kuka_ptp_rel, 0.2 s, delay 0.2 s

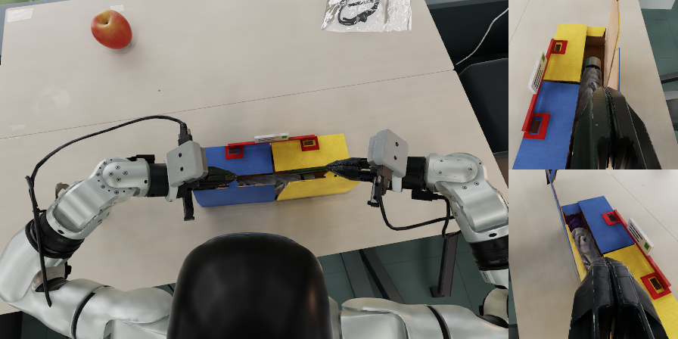R joints -14 -89 -2 -18 69 17 59, 236 -128 191, 22 86 -46, 97 -25 -2, 0. L joints -40 78 -9 -36 -73 44 -38, 220 44 188, 17 -89 -43, -98 -19 0, 0. Camera 76 3 671, 31 0 -95, 0 -100 0

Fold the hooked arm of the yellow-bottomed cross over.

R: PTP_REL {A1 0.10, A2 0.79, A3 0.76, A4 -0.04, A5 -0.93, A6 -0.50, A7 -0.26}
L: PTP_REL {A1 1.17, A2 -0.54, A3 -0.51, A4 0.01, A5 1.51, A6 -0.95, A7 -0.15}
